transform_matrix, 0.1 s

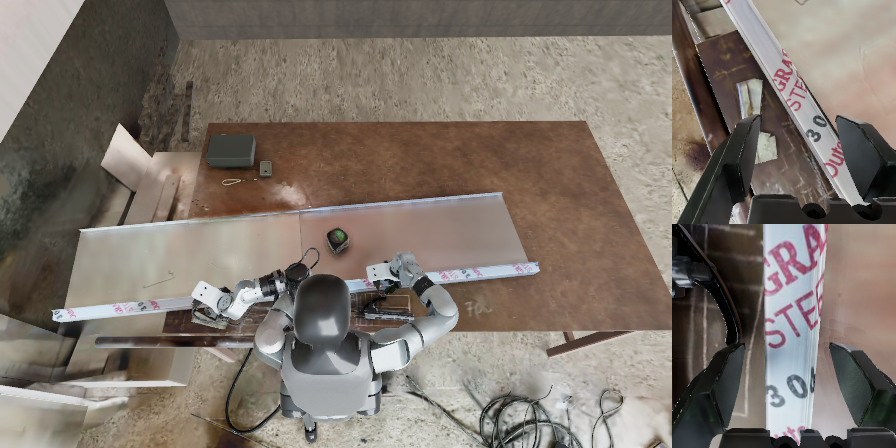R 268 -173 34, -4 24 -97, 99 14 -1, 60. L 164 356 114, 32 61 -73, 91 -41 5, 54. Camera -145 -18 1160, 49 1 -87, 3 -100 1
right matrix: -0.133 0.990 -0.042 0.268 0.961 0.139 0.240 -0.173 0.244 -0.009 -0.970 0.034; gripper: 0.060
left matrix: 0.266 0.911 0.316 0.164 0.682 -0.410 0.606 0.356 0.682 0.054 -0.730 0.114; gripper: 0.054

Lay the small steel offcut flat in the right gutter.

right matrix: -0.133 0.990 -0.042 0.268 0.961 0.139 0.240 -0.173 0.243 -0.009 -0.970 0.034
left matrix: 0.230 0.939 0.254 0.140 0.685 -0.342 0.644 0.369 0.692 0.025 -0.722 0.112; gripper: 0.047
